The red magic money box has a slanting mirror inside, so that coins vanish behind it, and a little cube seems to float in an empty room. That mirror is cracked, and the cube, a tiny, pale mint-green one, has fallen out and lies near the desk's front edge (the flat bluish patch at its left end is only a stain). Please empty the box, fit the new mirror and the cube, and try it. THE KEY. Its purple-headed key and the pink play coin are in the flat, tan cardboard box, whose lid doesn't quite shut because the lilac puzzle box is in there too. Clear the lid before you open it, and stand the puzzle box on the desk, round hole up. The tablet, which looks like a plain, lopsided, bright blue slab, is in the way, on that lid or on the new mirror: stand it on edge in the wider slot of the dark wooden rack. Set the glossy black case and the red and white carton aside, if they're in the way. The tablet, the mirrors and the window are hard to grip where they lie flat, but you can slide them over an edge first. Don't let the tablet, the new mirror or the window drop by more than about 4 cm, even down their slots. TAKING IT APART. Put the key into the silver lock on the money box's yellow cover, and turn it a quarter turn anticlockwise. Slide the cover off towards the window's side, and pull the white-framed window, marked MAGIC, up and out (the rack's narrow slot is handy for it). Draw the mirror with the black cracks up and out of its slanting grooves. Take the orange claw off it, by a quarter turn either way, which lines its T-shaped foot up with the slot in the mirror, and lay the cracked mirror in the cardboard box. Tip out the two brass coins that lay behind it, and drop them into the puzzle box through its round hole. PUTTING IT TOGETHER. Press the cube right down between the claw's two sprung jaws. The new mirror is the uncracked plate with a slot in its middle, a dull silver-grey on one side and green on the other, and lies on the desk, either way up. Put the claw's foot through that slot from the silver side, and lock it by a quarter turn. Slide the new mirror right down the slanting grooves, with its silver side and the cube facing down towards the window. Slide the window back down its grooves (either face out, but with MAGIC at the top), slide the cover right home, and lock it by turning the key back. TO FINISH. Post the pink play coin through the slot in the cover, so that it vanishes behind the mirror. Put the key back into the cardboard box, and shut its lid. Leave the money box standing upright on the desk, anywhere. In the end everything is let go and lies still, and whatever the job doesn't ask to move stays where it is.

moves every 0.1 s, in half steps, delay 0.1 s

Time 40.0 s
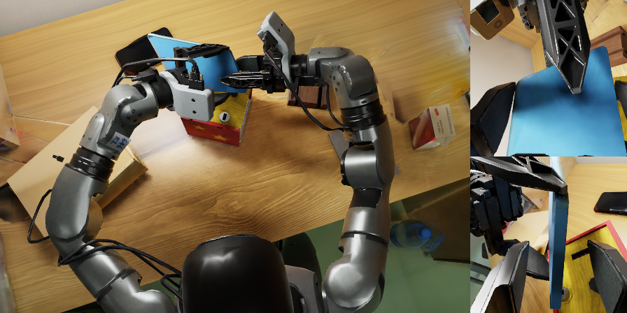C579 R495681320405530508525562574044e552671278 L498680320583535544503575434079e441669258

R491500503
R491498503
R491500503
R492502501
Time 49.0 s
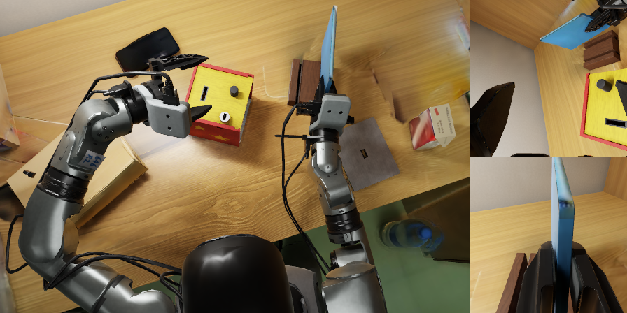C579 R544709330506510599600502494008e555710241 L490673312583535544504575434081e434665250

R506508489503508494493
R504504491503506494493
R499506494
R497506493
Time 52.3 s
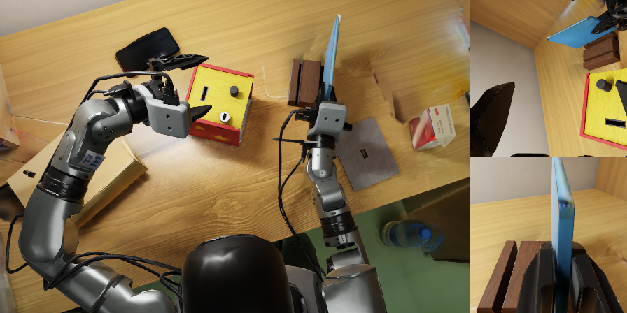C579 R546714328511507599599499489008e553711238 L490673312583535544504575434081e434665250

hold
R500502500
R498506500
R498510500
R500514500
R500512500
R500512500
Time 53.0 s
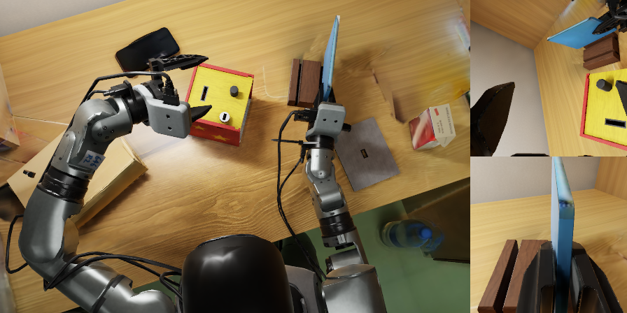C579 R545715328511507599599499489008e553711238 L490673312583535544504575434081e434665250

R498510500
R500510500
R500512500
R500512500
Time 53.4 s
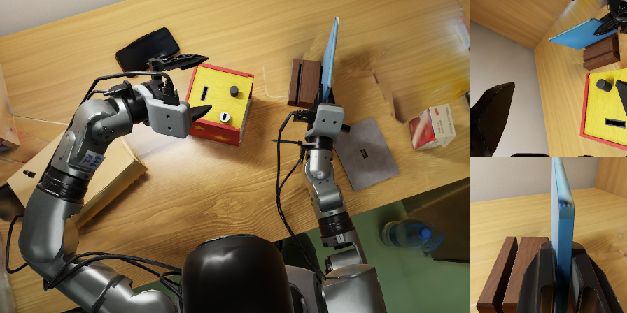C579 R545717328512507599599499488008e552711238 L490673312583535544504575434081e434665250

R500512500
R500512500
R500512500
R500512500
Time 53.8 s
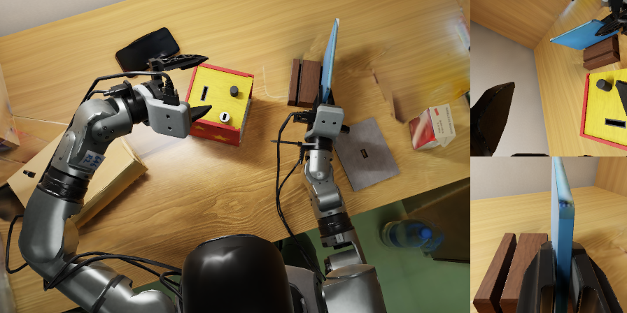C579 R545718328512507599599499488008e552711238 L490673312583535544504575434081e434665250

R500512500
R500514500
R500514500
R500512502
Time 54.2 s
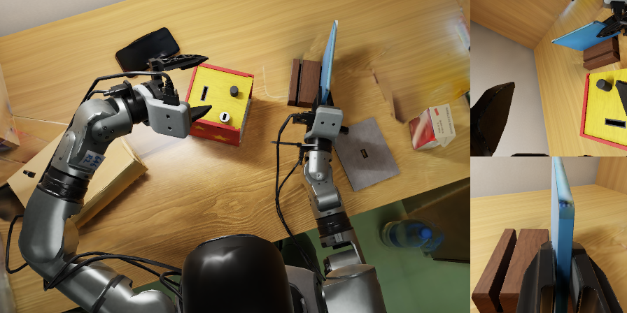C579 R545720328512507599599499488008e552711238 L490673312583535544504575434081e434665250

R500512502
R500510502
R500508502
R500508502
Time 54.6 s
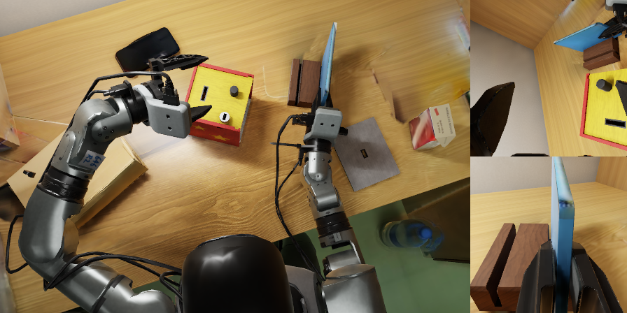C579 R545722328511507599599499489008e551711238 L490673312583535544504575434081e434665250

R500510502
R500510502
R500510502
R500510502
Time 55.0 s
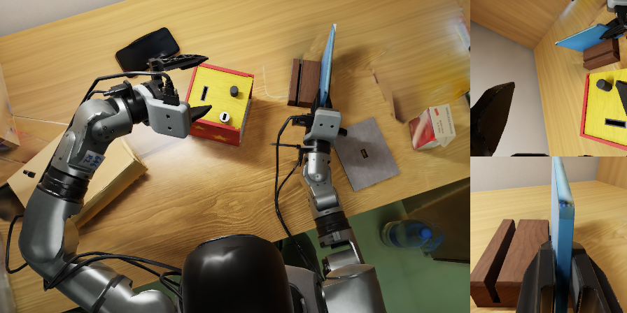C579 R545723328511508599599499489008e551711238 L490673312583535544504575434081e434665250

R500508502
R500508502
R500512502
R500512502
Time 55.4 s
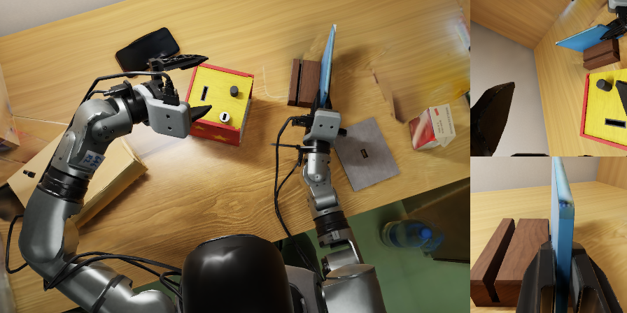C579 R545724328511506599599500489008e551711239 L490673312583535544504575434081e434665250

R500512502
R500512500
R500512500
R500512500
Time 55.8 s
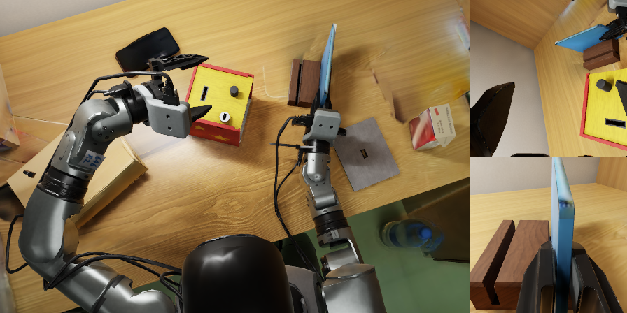C579 R545723328512505599599500488008e551711239 L490673312583535544504575434081e434665250

R500512500
R500512500
R500512500
R500512500
R500512500
R500512498
R500500500500500500493
hold
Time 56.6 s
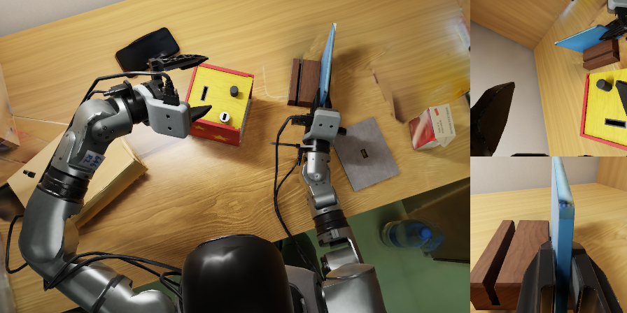C579 R545723328512505599599500488008e551711239 L490673312583535544504575434081e434665250

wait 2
R500502500500500500527
R500502500500500500527
R500502500500500500520
hold
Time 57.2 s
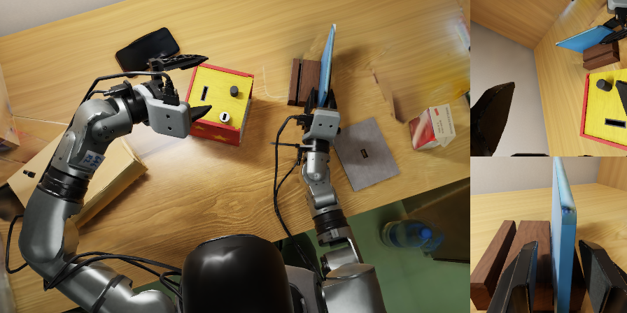C579 R545723329511505599599500489031e551711239 L490673312583535544504575434081e434665250

hold
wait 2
R500502488
R498500475
R496498467
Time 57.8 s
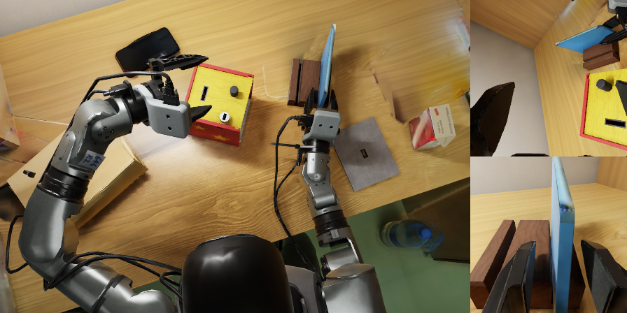C579 R545724327511505599599500489033e551711238 L490673312583535544504575434081e434665250

R494494466
R493490472
R493488472
R493488470
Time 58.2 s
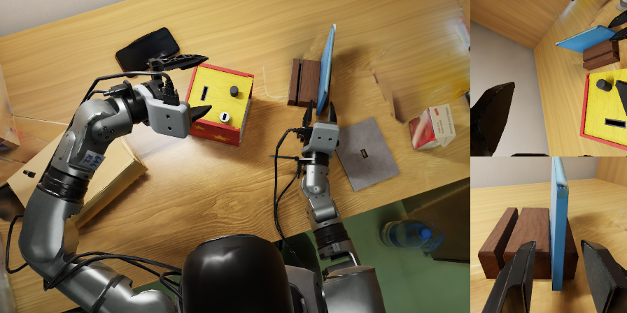C579 R544725322511507599599499489033e551712233 L490673312583535544504575434081e434665250

R493488468
R493488468
R495490471
R488484476500492498500
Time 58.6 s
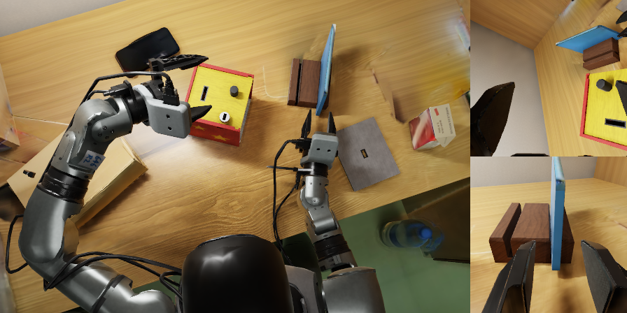C579 R544725315511507599599499489033e552711227 L490673312583535544504575434081e434665250

R479476480500484498500
R473474481499480496500
R471476481498478498500
R480484486498484500500
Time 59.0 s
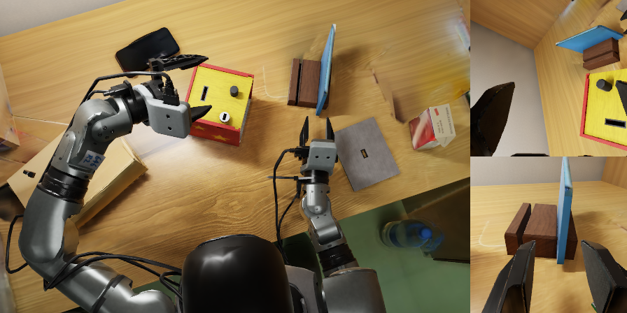C579 R541722312503508600600496497033e554711224 L490673312583535544504575434081e434665250

R474478487496476497500
R464470485495466495500
R457464488491458492500
R456464496491456494500
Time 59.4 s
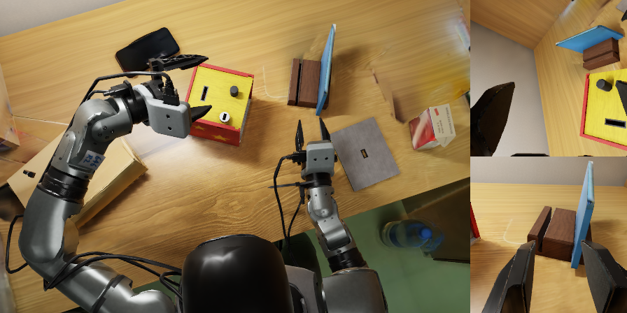C579 R536718310487511599599492514033e559709223 L490673312583535544504575434081e434665250

R460464505489456494500
R464462510489458492500e529488542
R467464514489458492505e525488551
R471468517488460490505
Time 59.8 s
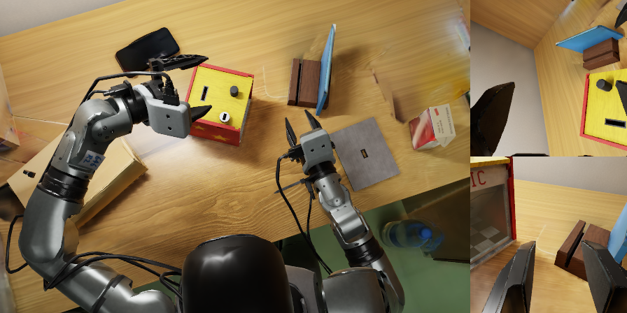C579 R528712312462519590591489541034e566706230 L490673312583535544504575434081e434665250

R473468517486460489500
R473468517486460489500
R473470517484462489500
R476474518482464487500
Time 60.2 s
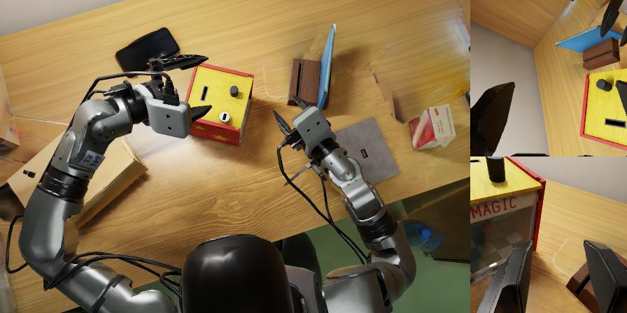C579 R521705316439530574573486566038e570700245 L490673312583535544504575434081e434665250

R475474516480464486500
R473474514480464486500
R468478509478464486500
R466478506478464486500
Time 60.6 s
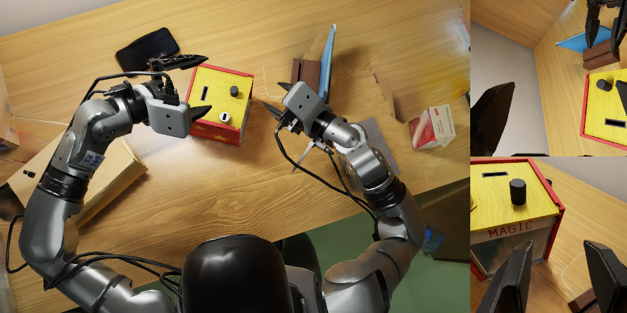C579 R514700318427543553554487583038e570692258 L490673312583535544504575434081e434665250

R473484503482474489505
R483490503485482491505
R487492502489488494500
R491486505494490497500
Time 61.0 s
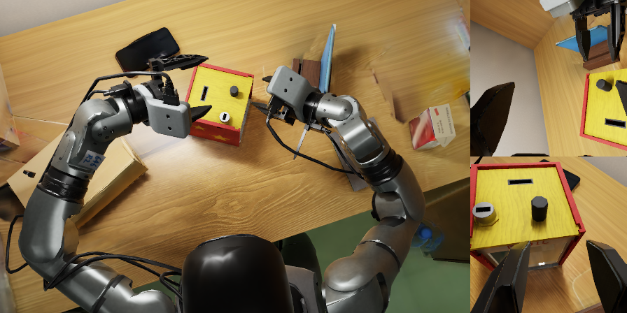C579 R509699318424553537539493592042e568685266 L490673312583535544504575434081e434665250

R493484507496492497500
R493482507496494497500
R496482509
R497484508500496500500
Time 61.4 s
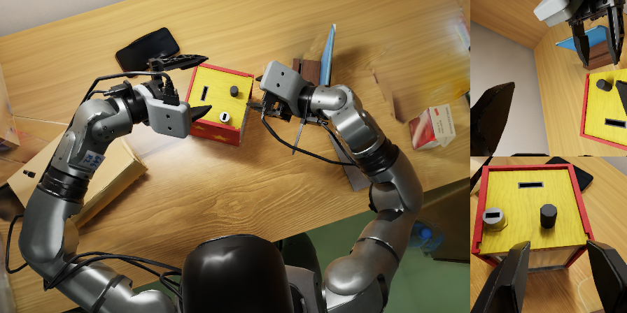C579 R507699318423557531534496594042e566682269 L490673312583535544504575434081e434665250

R493482507500496500500
R491480506500494500500
R493482507
R495482507500496500500
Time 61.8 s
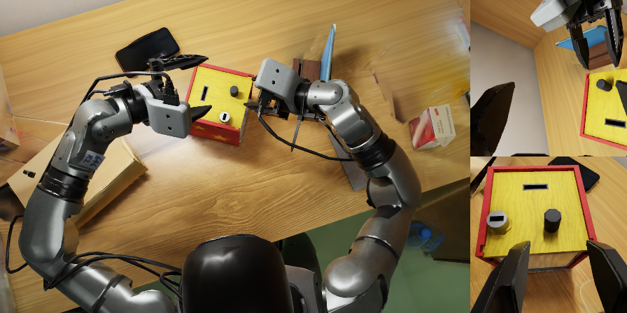C579 R505698317424559526530498595042e564680271 L490673312583535544504575434081e434665250

R493480507
R494480509502496502500
R495482507500496502500
R492480509
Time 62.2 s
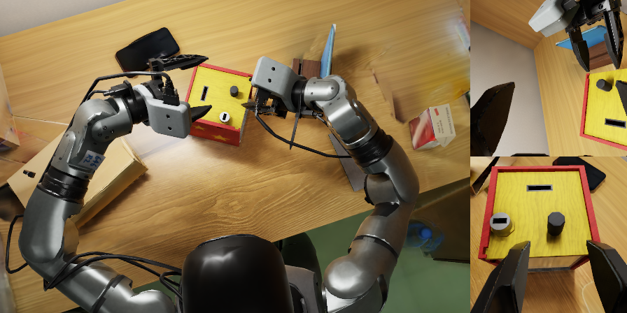C579 R504698317424561523528499596042e563679272 L490673312583535544504575434081e434665250

R491478506502496502500
R493480507502496500500
R495480507500496500500
R493480507
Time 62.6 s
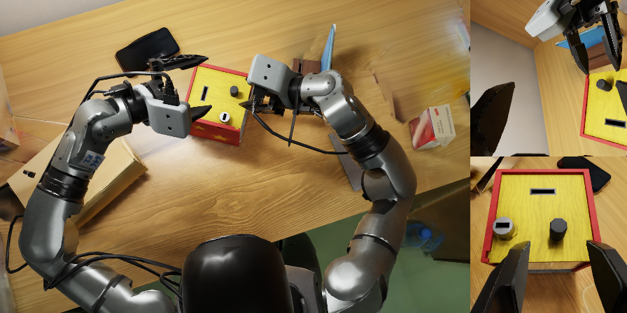C579 R503698317425563519524500597042e562677274 L490673312583535544504575434081e434665250

R495480507
R497480508
R499480508
R499480508
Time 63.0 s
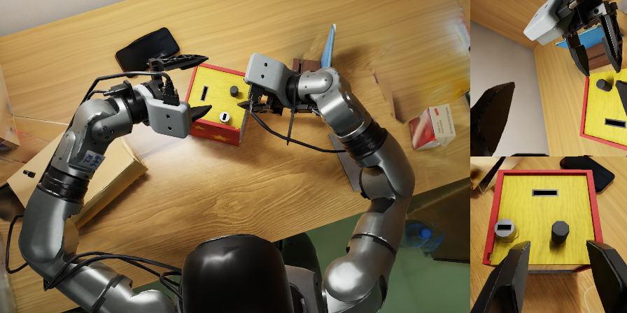C579 R502698317425563518524501597042e561676274 L490673312583535544504575434081e434665250

R499480508
R499484506
R499484506
R499484506
R499484506
R499484506
R499486506
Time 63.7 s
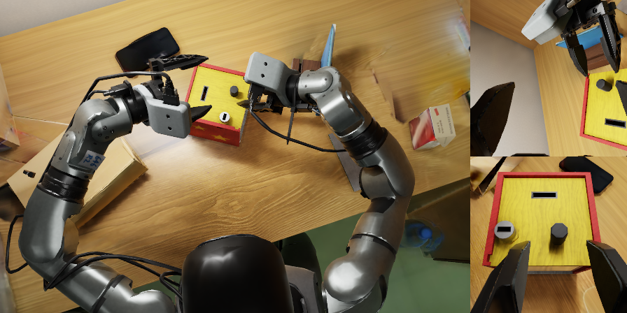C579 R502696317424563518524500597042e561676274 L490673312583535544504575434081e434665250

R499490504
R500494502
R500494502
R500494502
R500494502
R500496502
R500496502
R500496502
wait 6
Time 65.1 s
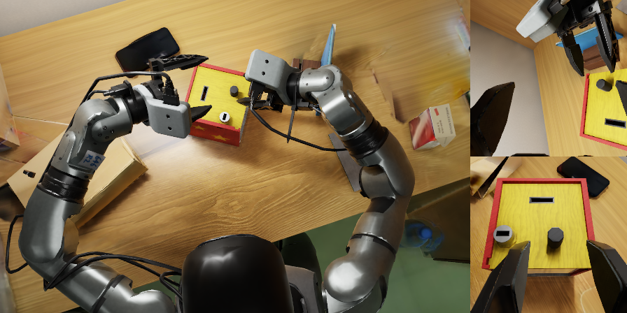C579 R502695318423562519524500597042e560676275 L490673312583535544504575434081e434665250

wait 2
R494510501500498500500
R486518501
R481528503500496498500
R485526503
R487528504
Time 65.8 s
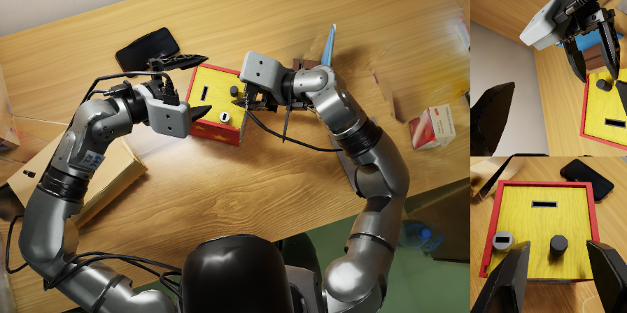C579 R499697318423561517522500598042e559677275 L490673312583535544504575434081e434665250

R485528503
R489522502
R498516502
R502510500
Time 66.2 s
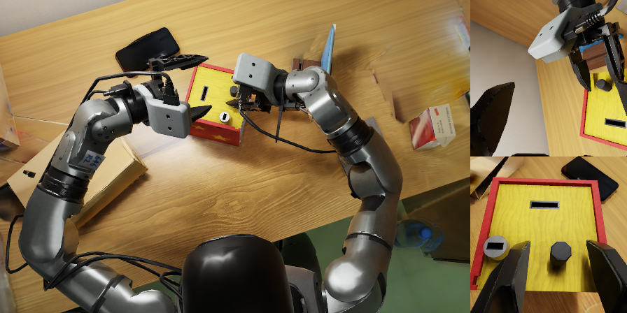C579 R497700319423561517521500598042e557678275 L490673312583535544504575434081e434665250

R500508498498500500460
R500508498498500500460
R500508498498500500472
R500508498498500500486
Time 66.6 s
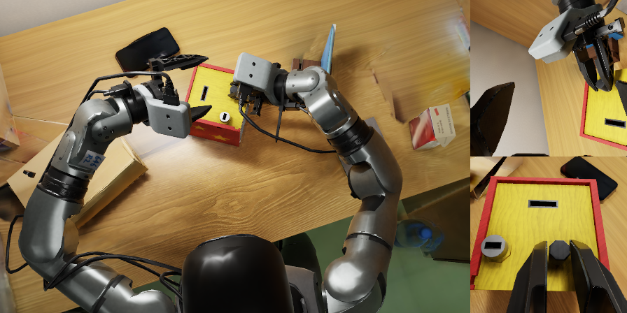C579 R497701319423561517521500598015e557678275 L490673312583535544504575434081e434665250

R500508498498500500486
R500508498498500498486
R499506484498490498490
R497506471498480498490
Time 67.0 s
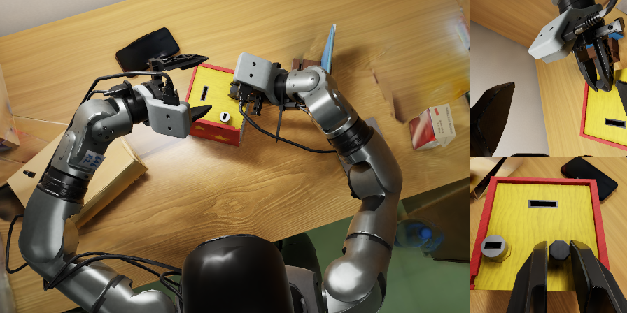C579 R497701319423561517521500598015e557678275 L490673312583535544504575434081e434665250

R497504469498476498490
R494506462498472498490
R495506460498472498490
R496506463498474498490
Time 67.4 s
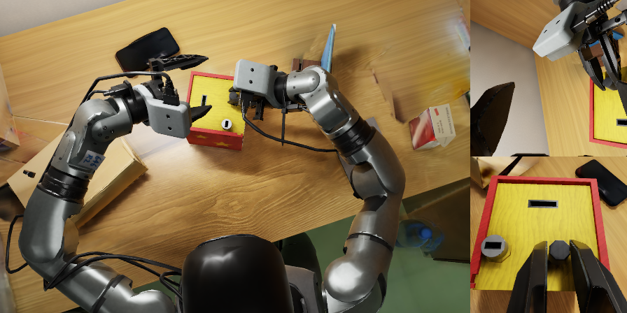C579 R496700315421561508509498600015e558678275 L490673312583535544504575434081e434665250

R495506460496472499490
R495508459496470499490
R497508461496472497490
R497510461496472497490
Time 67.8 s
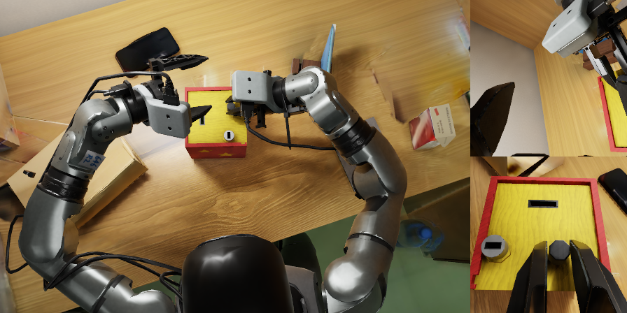C579 R495700309421561495491498600015e558678275 L490673312583535544504575434081e434665250

R497512459496472497490
R497512461496474497490
R499512471494482497490
R502512480492490497490
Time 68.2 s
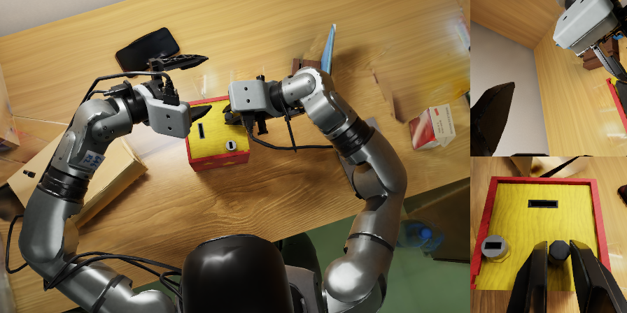C579 R494700304422561485478496598015e558677275 L490673312583535544504575434081e434665250

R502512486492496497530
R502512488494498497530
R502512490494498497523
R499506494498498500505
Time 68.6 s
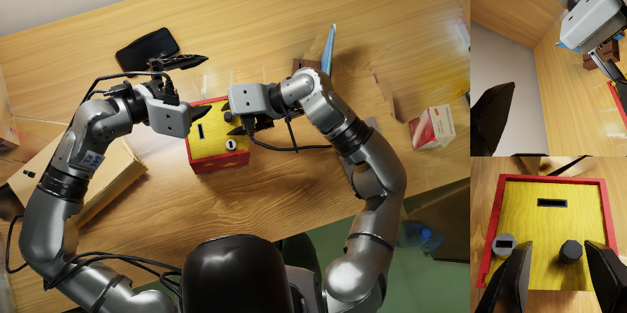C579 R495701303423562483476498597043e558677275 L490673312583535544504575434081e434665250

R501506496
R501506496
R501506496
R511486498
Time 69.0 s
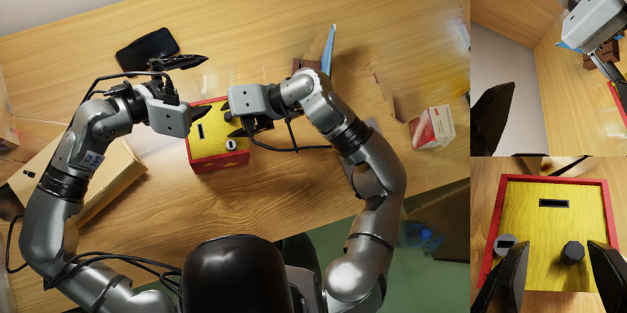C579 R495701303424562482476498597043e558677275 L490673312583535544504575434081e434665250

R520466500
R522464500498504500500
R519472497
R521480496496506501500
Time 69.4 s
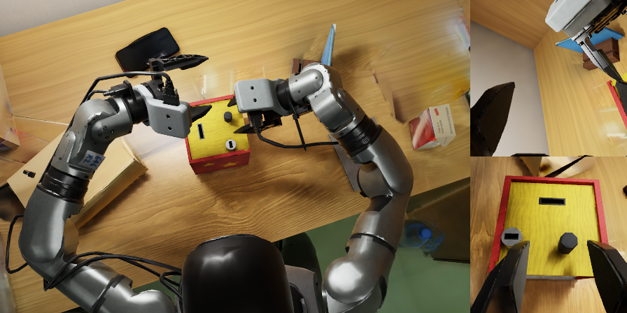C579 R498697303424563483477498597043e560675275 L490673312583535544504575434081e434665250

R523484498496508501500
R521486496498508502500
R521490496498508502500
R519490497498506502500e522484490
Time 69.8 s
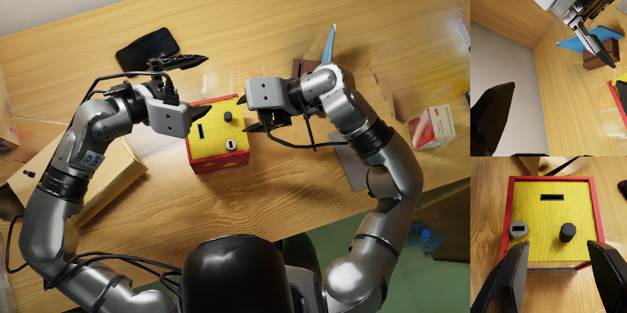C579 R502693303423563486481499598043e563673274 L490673312583535544504575434081e434665250

R517492497498506502492e520484491
R513496496496506501492
R509496495496504501500
R513498498496506501500
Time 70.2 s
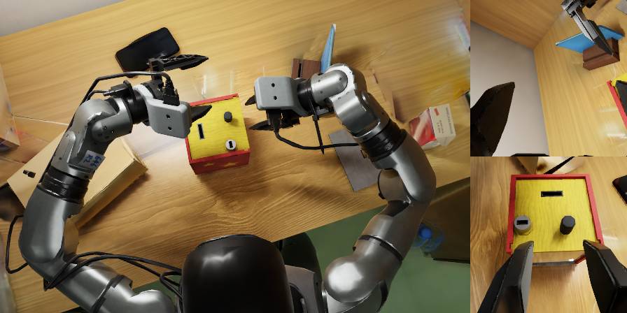C579 R505692303423563489484499599037e566671272 L490673312583535544504575434081e434665250

R514496499498506502500
R513496498
R511496498498504502500
R508498499
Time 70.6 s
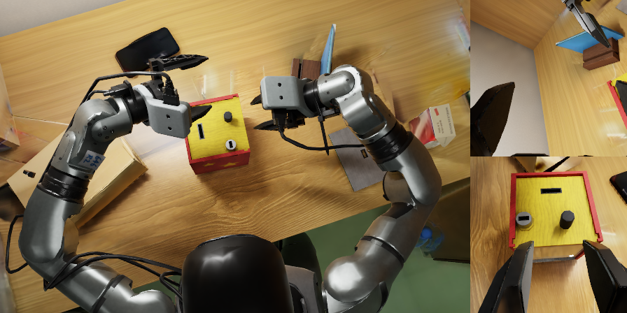C579 R507690303422562491487499599036e568670271 L490673312583535544504575434081e434665250

R509498497496504501500
R508498499496504499500
R510500500498506500500
R508500499
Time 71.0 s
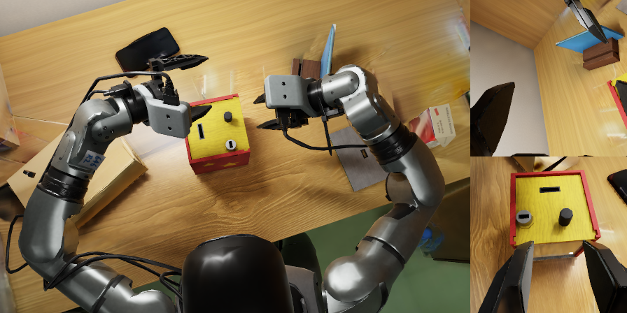C579 R509690304423563492489499599036e569670271 L490673312583535544504575434081e434665250

R509498497
R509498497498504502500e511488494
R510498500496504501500e512488492
R509500497
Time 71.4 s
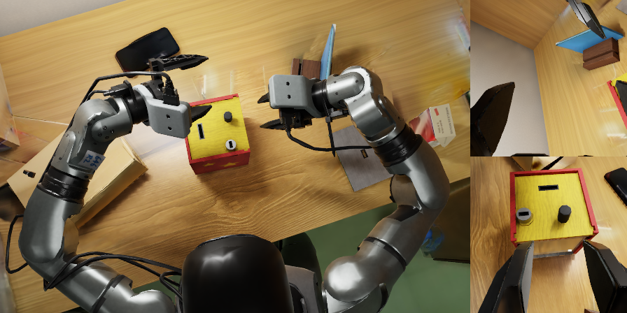C579 R510689304422563494491498600036e570669270 L490673312583535544504575434081e434665250

R506500499496504501500
R508500499
R506500501
R502502498
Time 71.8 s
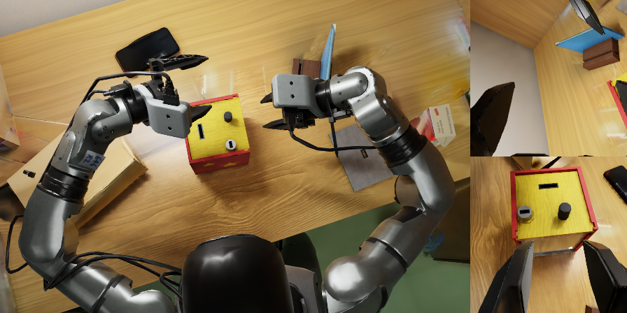C579 R511688303422563494492499600036e571668269 L490673312583535544504575434081e434665250

hold
hold
hold
R502504500
hold
